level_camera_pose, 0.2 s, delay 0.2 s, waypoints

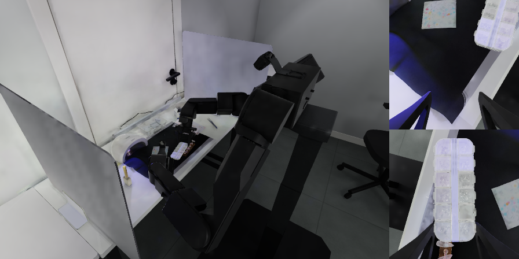R -58 693 884, -16 88 -44, -94 -1 33, 51. L -147 693 700, -6 79 61, 100 7 0, 62. Camera 760, 0 56 83, 100 0 0
R486673471484588456406499533051 L463673425494579561600507500062

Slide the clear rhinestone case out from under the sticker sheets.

R476680461487588455404499527047 L463676422508586550598502481062
